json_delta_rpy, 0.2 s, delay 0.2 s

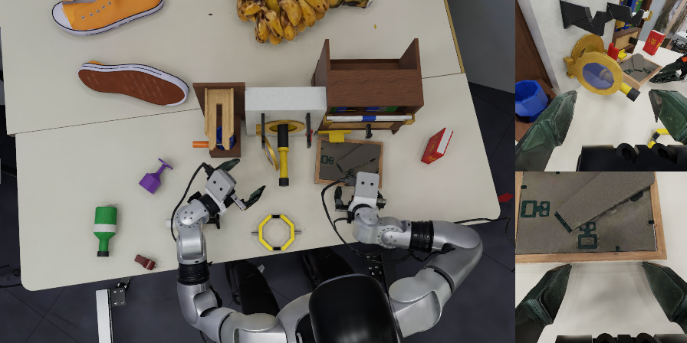R 255 -156 21, 58 -19 -79, -31 -95 0, 80. L 330 94 119, 45 -85 -28, -86 -50 12, 82. Camera 140 118 1106, 19 -4 -98, -21 -98 0

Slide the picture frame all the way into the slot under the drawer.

{"right": {"position": {"x": 4.0, "y": -1.3, "z": 0.1}, "rotation": {"roll": -0.4, "pitch": -0.9, "yaw": 0.1}, "grip": 0.99}}
